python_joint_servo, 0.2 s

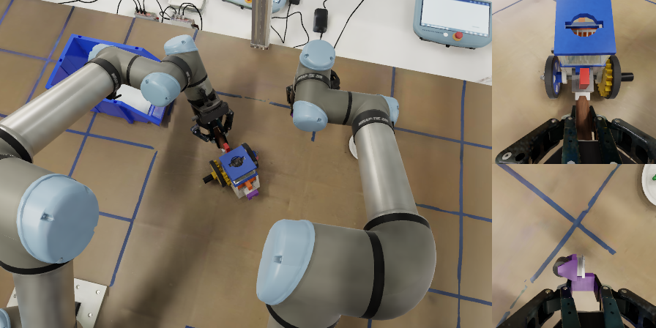R joints 94 -48 74 -116 -90 57, 726 -181 65, 0 0 -100, -79 -61 0, 34. L joints -99 -133 -74 -87 64 134, 593 29 66, -42 -39 -82, -68 73 0, 23. Camera 256 -122 972, 30 7 -95, 22 -98 0
right.servo_j([1.645, -0.834, 1.284, -2.032, -1.568, 0.991])
right.gripper.move(0.034)
left.servo_j([-1.723, -2.323, -1.286, -1.511, 1.121, 2.341])
left.gripper.move(0.023)

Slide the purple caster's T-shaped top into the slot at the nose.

right.gripper.move(0.009)
left.servo_j([-1.726, -2.376, -1.200, -1.606, 1.121, 2.421])
left.gripper.move(0.000)
